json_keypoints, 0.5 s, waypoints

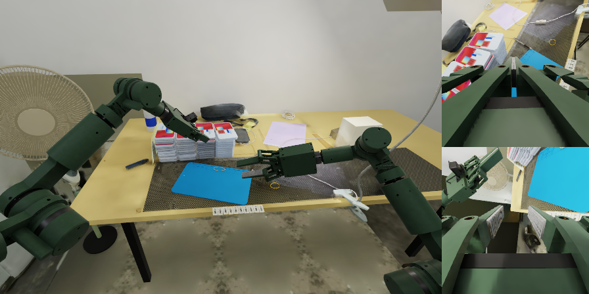R 641 -74 185, 18 93 -33, 12 -35 -93, 47. L 789 59 214, 51 -50 -70, -82 -52 -23, 0. Base. Head 0 32. Camera 106 1 608, 85 0 -53, 0 -100 0
{"right": {"points": [620.3, -184.9, 224.7, 637.3, -61.8, 215.9, 645.5, -85.4, 154.1]}, "left": {"points": [727.1, 118.7, 298.4, 780.6, 54.0, 212.1, 797.0, 64.4, 216.8]}, "base": [0.0, 0.0, 0.000], "head": [0.000, 0.556]}

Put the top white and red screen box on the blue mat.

{"right": {"points": [620.2, -184.8, 225.0, 637.3, -61.6, 216.5, 645.5, -85.5, 154.0]}, "left": {"points": [726.0, 117.8, 297.8, 780.5, 54.1, 211.4, 796.8, 64.7, 216.1]}, "base": [23.9, 4.5, -0.009]}
